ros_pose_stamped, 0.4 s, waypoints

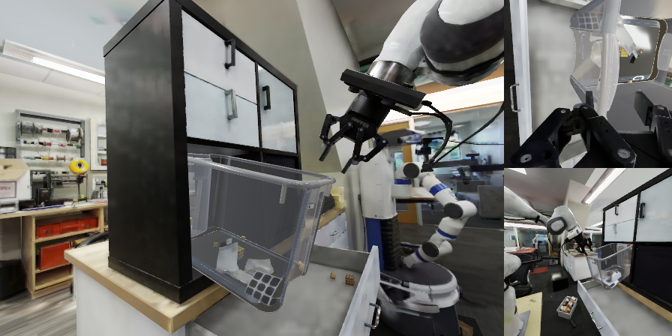R 490 18 305, 58 2 -81, 81 5 58, 52. Camera 376 518 284, 57 -82 4, -82 -57 -6
pose: {position: {x: 0.4896, y: 0.0182, z: 0.3053}, orientation: {x: 0.654, y: 0.692, z: 0.216, w: 0.216}}
gripper: {position: 0.0518}

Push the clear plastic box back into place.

pose: {position: {x: 0.5257, y: 0.0318, z: 0.2601}, orientation: {x: 0.666, y: 0.672, z: 0.230, w: 0.228}}
gripper: {position: 0.0515}
